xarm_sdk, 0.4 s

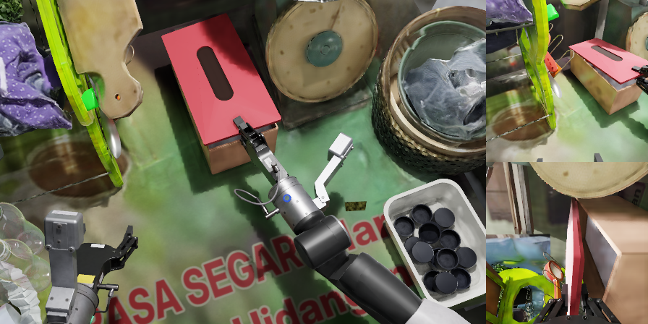R 558 -73 146, 97 21 -10, -10 -2 -100, 15. L 440 199 185, 74 -35 -58, -43 -90 0, 69. Camera 118 86 1101, 36 -14 -92, -35 -94 0
right.set_servo_cartesian([558.2, -73.3, 146.2, -95.7, 0.2, -78.1])
right.set_gripper_position(181)
left.set_servo_cartesian([440.0, 199.4, 184.5, 179.7, -54.7, -25.1])
left.set_gripper_position(832)

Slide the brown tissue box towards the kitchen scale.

right.set_servo_cartesian([559.1, -73.3, 146.8, -99.5, 0.1, -78.1])
right.set_gripper_position(361)
left.set_servo_cartesian([440.0, 199.6, 184.3, 179.7, -54.7, -25.0])
left.set_gripper_position(844)
